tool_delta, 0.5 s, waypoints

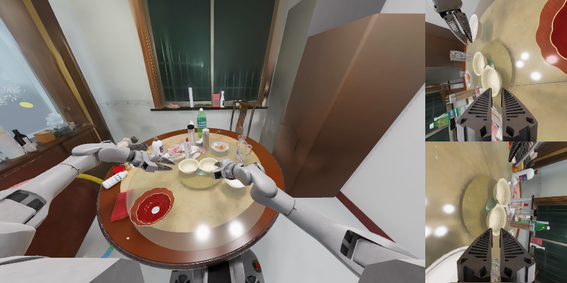R 26 527 585, -34 57 75, -24 -82 52, 21. L -262 527 595, 54 68 49, -51 73 -45, 27. Base. Camera 636, 0 50 86, 100 0 0

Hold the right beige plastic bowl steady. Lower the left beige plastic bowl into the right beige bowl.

R501492513500500500501 L496502520501501501501 B500500500
